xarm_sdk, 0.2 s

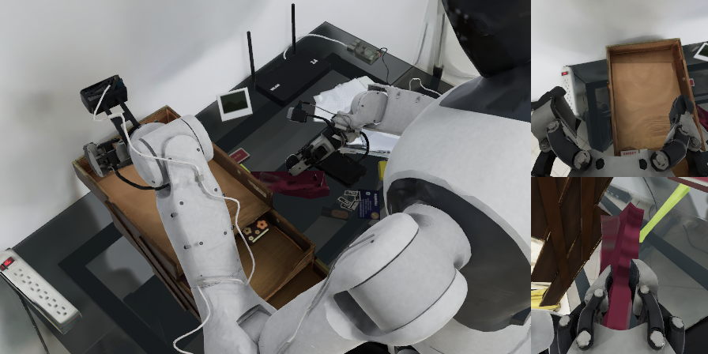R 444 -111 53, 25 88 -41, 58 -48 -66, 21. L 558 243 358, 79 -12 -60, -16 -99 -1, 120. Camera -110 595 1137, 42 -47 -78, -74 -67 0
right.set_servo_cartesian([444.0, -110.9, 53.1, -122.0, -39.3, 5.4])
right.set_gripper_position(147)
left.set_servo_cartesian([558.0, 242.8, 357.9, -179.1, -53.2, -10.0])
left.set_gripper_position(850)

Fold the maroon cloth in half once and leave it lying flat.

right.set_servo_cartesian([439.5, -107.2, 57.9, -132.0, -44.3, 12.1])
right.set_gripper_position(130)
